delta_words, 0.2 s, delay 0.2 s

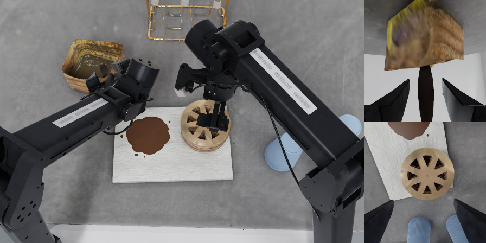R 66 685 313, -6 100 -1, 21 2 98, 81. L -199 730 437, -49 49 72, -84 -3 -55, 43. Camera 856, -1 93 38, 100 1 0

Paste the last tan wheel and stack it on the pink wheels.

L right 25 up 52 near 46 tipaway 1 open 1
